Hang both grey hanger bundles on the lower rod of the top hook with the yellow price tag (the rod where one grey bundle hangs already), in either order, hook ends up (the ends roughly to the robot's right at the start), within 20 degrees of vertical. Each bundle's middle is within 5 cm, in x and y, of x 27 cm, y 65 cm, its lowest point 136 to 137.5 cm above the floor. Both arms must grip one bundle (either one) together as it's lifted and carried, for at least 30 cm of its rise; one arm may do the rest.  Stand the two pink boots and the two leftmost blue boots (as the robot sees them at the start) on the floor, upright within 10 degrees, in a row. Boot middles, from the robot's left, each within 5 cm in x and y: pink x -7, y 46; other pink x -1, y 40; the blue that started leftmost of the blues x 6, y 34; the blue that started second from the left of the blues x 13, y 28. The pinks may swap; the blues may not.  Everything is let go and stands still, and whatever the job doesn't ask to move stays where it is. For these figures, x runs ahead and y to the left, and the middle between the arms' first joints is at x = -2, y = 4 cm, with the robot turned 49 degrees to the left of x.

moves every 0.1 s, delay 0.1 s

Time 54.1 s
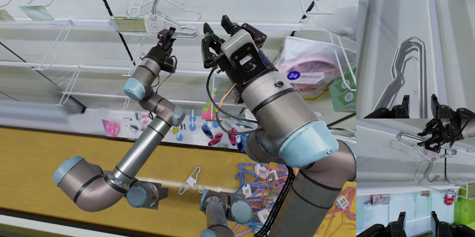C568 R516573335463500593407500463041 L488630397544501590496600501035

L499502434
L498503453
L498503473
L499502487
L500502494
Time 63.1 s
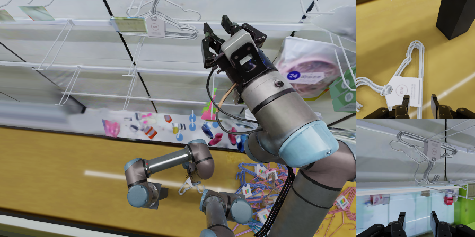C568 R516573335463500593407500463041 L497947273469586460422501563035

L494514490500504502500
L496507495
L498503498
L499501499
hold
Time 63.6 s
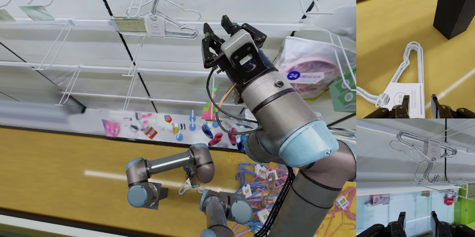C568 R516573335463500593407500463041 L496951271466586461425500566035

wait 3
L496503497
L493506493
L489509490
L487511488
L486512486
L486513486500500499500
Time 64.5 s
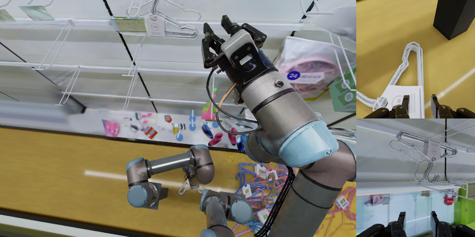C568 R516573335463500593407500463041 L493953269466586462425500566035

L485513485
L485513485
L485513484
L485513484501500499500
L485512485
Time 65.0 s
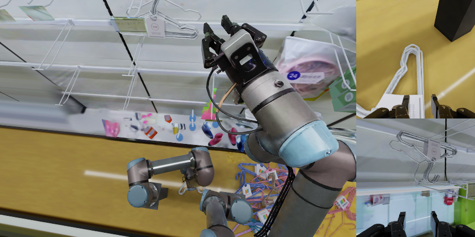C568 R516573335463500593407500463041 L489957264467586462425500566035

L486514486
L487515487
L488515488
L490515489
L491515490
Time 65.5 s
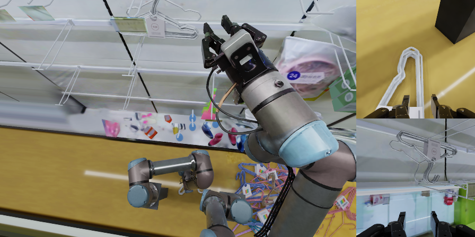C568 R516573335463500593407500463041 L485961261467587463425500566035

L492514491
L493513492500499499500
L494511492
L495510493
L496508494
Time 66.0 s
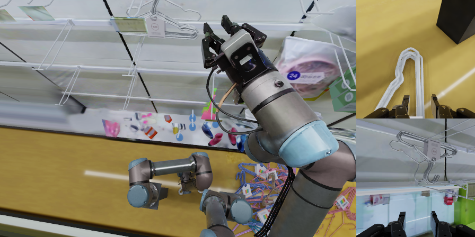C568 R516573335463500593407500463041 L483965258468587463424500565035

L497508495
L497507496
L498507497
L498507497
L499507498
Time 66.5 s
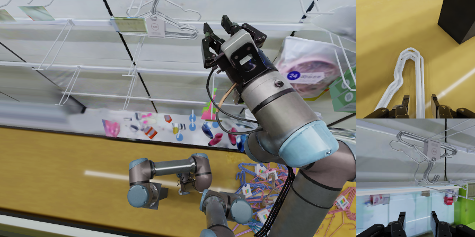C568 R516573335463500593407500463041 L482967257468587463424500565035

L499507498
L499506498
L499505498
L499505498
L499504498
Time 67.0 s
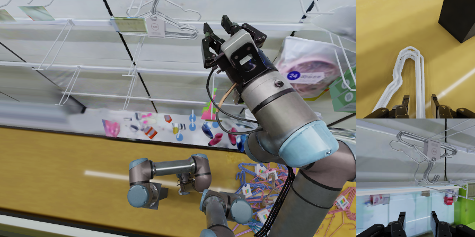C568 R516573335463500593407500463041 L481969257468587463424500565035

L499504498
L499504498
L500504498
L500504498
L500504499
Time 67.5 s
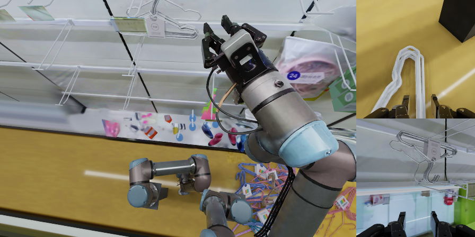C568 R516573335463500593407500463041 L481970256468587463424500565035

L499504499
L499504499
L499504498
L499503499
L500502499
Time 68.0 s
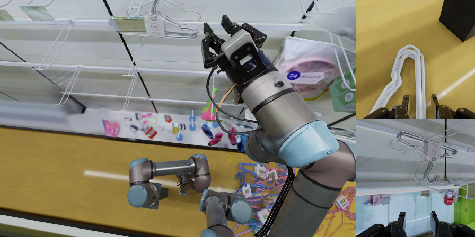C568 R516573335463500593407500463041 L480971256468587463424500565035

hold
hold
hold
L500500499501500500465
L500499499501500500465
L497491504501500500465
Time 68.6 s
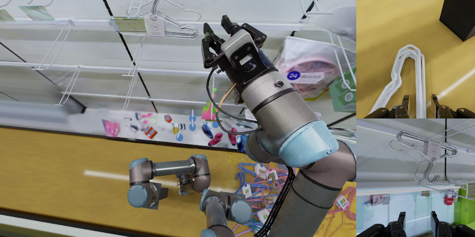C568 R516573335463500593407500463041 L481972256468587463424500565034

L494482509
L488466522500500500482
L484452533500499499495
L484439541501497499495
L486430547501495498495
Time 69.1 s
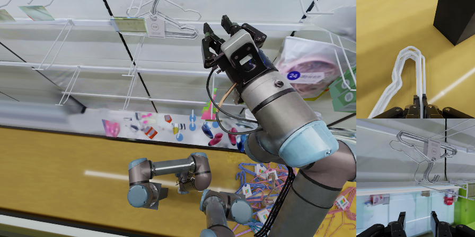C568 R516573335463500593407500463041 L477963261468587463424500565005

L490444537501495498495
L494460526501496499495
L497476515
L499488508
L500494505
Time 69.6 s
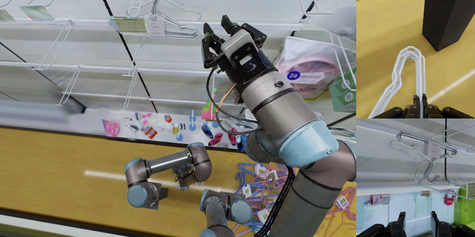C568 R516573335463500593407500463041 L475950269471588463421500561005

L501497503
L501498502
hold
hold
hold
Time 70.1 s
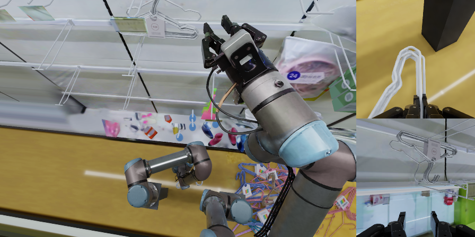C568 R516573335463500593407500463041 L475949270471588463421500561005

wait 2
L501480510501497499495
L503459521502494498495
L504439532503491496495
L505426539504489496495
L505419543504488495495
L503436533503490496495
L502434534503490496495
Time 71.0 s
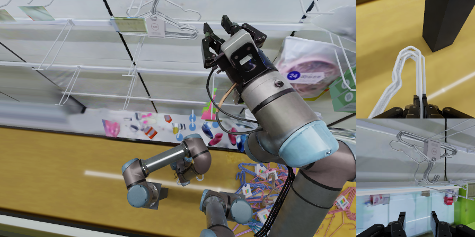C568 R516573335463500593407500463041 L477930281478590463415501553005

L502432535504490496495
L503425538505489495495
L503419541506489494495
L502436532505491495495
L501434533505491495495
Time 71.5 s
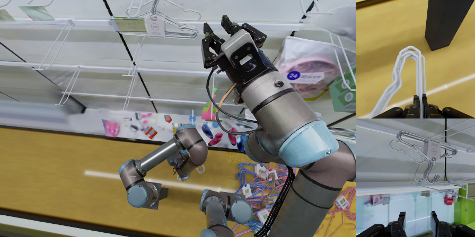C568 R516573335463500593407500463041 L478911290486593465411503545005

L501432534505490495495
L502425537506489494495
L502419540507488494495
L501436531505490495495
L500434532506490495495
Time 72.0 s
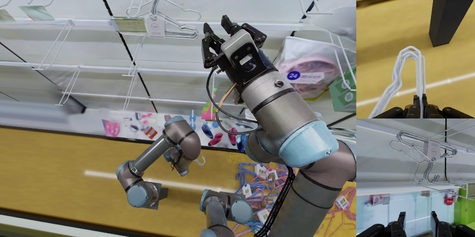C568 R516573335463500593407500463041 L479887302496595470406507534005

L500432533506489494495
L501425536507488493495
L501418539508487492495
L500436530507490494495
L500434531507490494495
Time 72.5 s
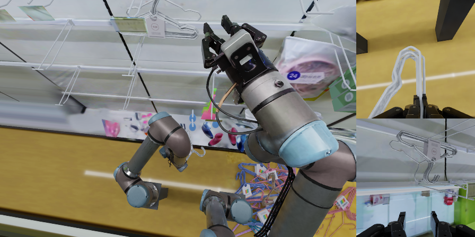C568 R516573335463500593407500463041 L480866312505597476404511524005

L500431532508490493495
L500424535509489492495
L500417537510488491495
L500435529508490493495
L499433529508490493495
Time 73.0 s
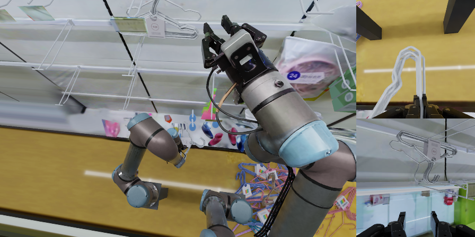C568 R516573335463500593407500463041 L480845322515598486403517515005

L499430529508490493495
L500423532509489492495
L500415533511488491495
L500433526509491493495
L500431525509491493495
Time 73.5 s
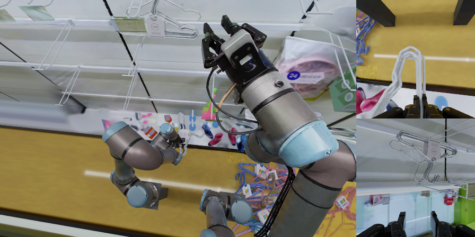C568 R516573335463500593407500463041 L481823331524597497403524506005

L500428525509491492495
L501421527510491492495
L502413528512490491495
L502431522510493493495
L503429521510493493495
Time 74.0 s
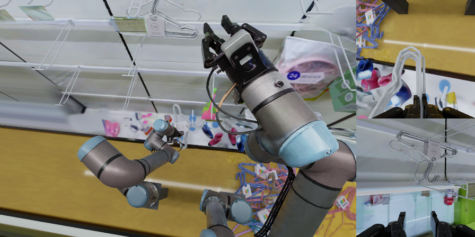C568 R516573335463500593407500463041 L481803338530595508405531501005

L504426520511493493495
L505418522512493492495
L507411522513493492495
L506430517510495494495
L507427516510495494495
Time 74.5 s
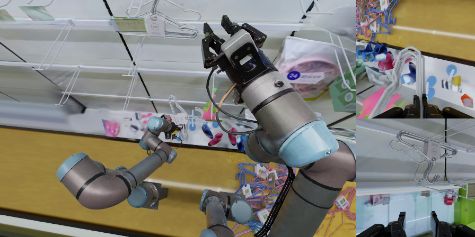C568 R516573335463500593407500463041 L483778345537590522408539498005

L508425515511495493495
L510417516512495493495
L511410516513495492495
L509429512510496494495
L510426511510497494495
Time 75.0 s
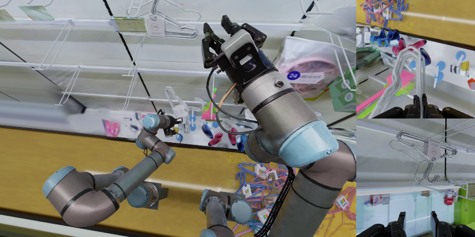C568 R516573335463500593407500463041 L485755350542584534411545498005

L510424510510497493495
L511416511511496493495
L512409511512496492495
L509428508510497494495
L509426508510497493495
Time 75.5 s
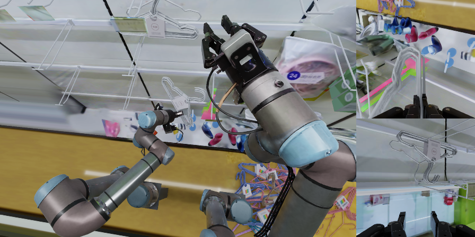C568 R516573335463500593407500463041 L488734353546578544414551500005

L508423508510496493495
L509415509511496492495
L508408510511495491495
L506427507509496493495
L505425508509496492495
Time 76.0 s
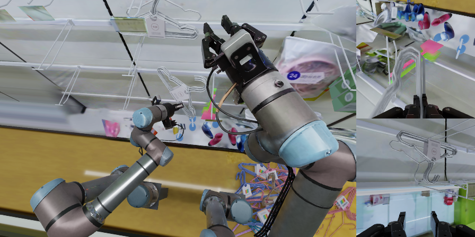C568 R516573335463500593407500463041 L491710355549569553418557503005

L503423509509496492495
L502415511510495491495
L500408513510494490495
L499428510508495492495
L498426511507495491495
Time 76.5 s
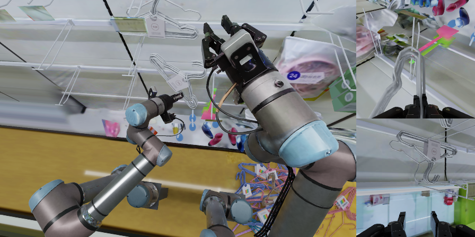C568 R516573335463500593407500463041 L492686358552559562423564505005

L496424514507494490495
L494417517507493489495
L491411522507492488495
L492430518506493490495
L491429520506493489495
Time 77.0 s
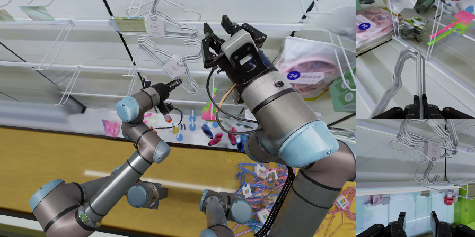C568 R516573335463500593407500463041 L491663363554548569430571505005

L488428523505492488495
L486421528505491487495
L482417533504490485495
L485436526503493488495
L483437528502492488495
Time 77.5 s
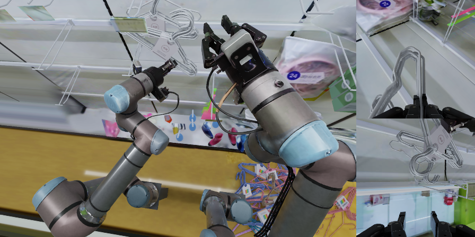C568 R516573335463500593407500463041 L487638371553537577440580503005

L484447525502493489495
L485451525501494490495
L488465519501495492495
L492477513500497495495
L496487507500498497495
